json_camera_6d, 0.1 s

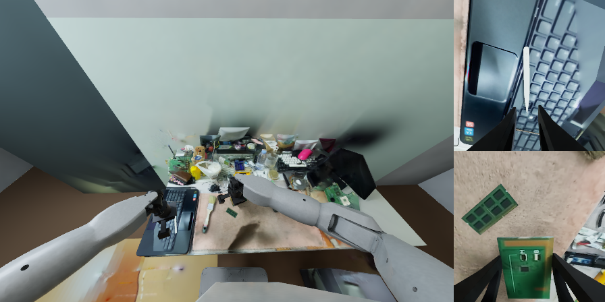R 52 290 756, -1 69 73, -36 -68 64, 53. L -284 340 646, 0 70 72, -95 22 -21, 24. Base. Camera 801, 0 -69 -72
{"right": {"position": [0.052, 0.290, 0.756], "rotation": [-0.934, 0.256, -0.249, -0.357, -0.680, 0.640], "gripper": 0.053}, "left": {"position": [-0.284, 0.340, 0.646], "rotation": [0.307, 0.683, -0.663, -0.952, 0.223, -0.212], "gripper": 0.024}, "base": [0.000, 0.000, 0.000]}

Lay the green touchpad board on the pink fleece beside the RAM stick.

{"right": {"position": [0.039, 0.310, 0.737], "rotation": [-0.911, 0.297, -0.286, -0.412, -0.664, 0.624], "gripper": 0.043}, "left": {"position": [-0.284, 0.341, 0.646], "rotation": [0.307, 0.682, -0.664, -0.952, 0.223, -0.211], "gripper": 0.024}, "base": [0.000, 0.000, 0.000]}
